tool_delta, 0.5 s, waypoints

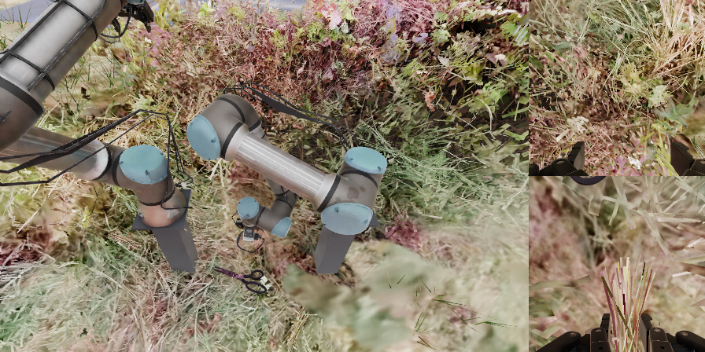R -30 1058 677, 4 94 34, -99 -1 14, 34. L -398 326 923, -2 87 50, -100 0 -4, 88. Camera 1429, 1 73 68, 100 -2 0

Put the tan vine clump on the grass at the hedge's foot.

R509500524500500500467
